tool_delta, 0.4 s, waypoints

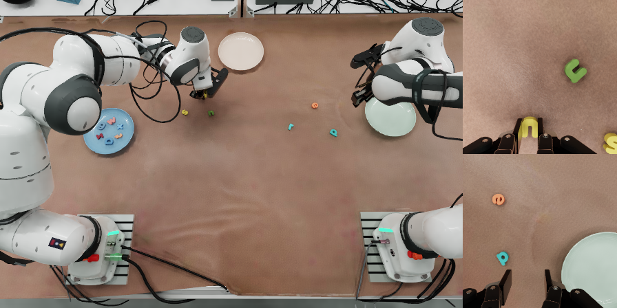R 450 872 484, -1 100 0, 91 1 42, 44. L -126 1012 598, 0 100 0, -52 -1 -86, 21. Camera 1027, -1 95 32, 100 1 0

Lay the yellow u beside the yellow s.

R500500500500500500499 L505519455500500500479
